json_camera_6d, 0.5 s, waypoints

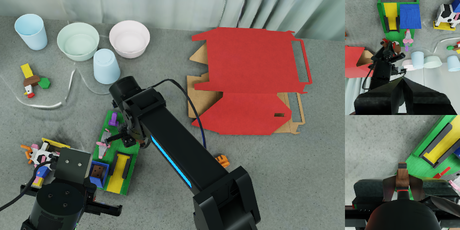R -88 54 841, -14 27 95, -91 34 -23, 22. L -165 116 616, 9 -37 92, -97 -24 0, 0. Camera 853, 8 -40 -91
{"right": {"position": [-0.088, 0.054, 0.841], "rotation": [0.389, 0.900, -0.195, -0.910, 0.343, -0.231], "gripper": 0.022}, "left": {"position": [-0.165, 0.116, 0.616], "rotation": [-0.221, 0.896, 0.386, -0.971, -0.240, 0.001], "gripper": 0.000}}

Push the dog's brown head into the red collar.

{"right": {"position": [-0.088, 0.055, 0.841], "rotation": [0.391, 0.899, -0.196, -0.910, 0.345, -0.232], "gripper": 0.010}, "left": {"position": [-0.147, 0.177, 0.730], "rotation": [-0.211, 0.877, 0.431, -0.971, -0.240, 0.015], "gripper": 0.000}}
